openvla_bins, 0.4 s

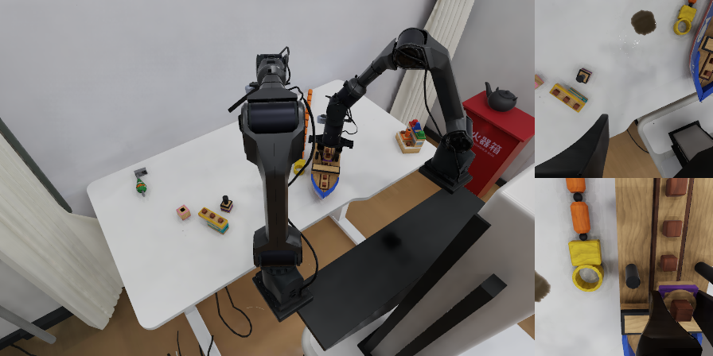R 208 -74 1157, 0 64 77, 98 15 -13, 30. L 10 -119 911, 1 57 82, 99 -12 8, 115. Camera 932, 0 -64 -77

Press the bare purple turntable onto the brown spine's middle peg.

128 134 130 131 125 125 0 128 128 128 128 128 128 235
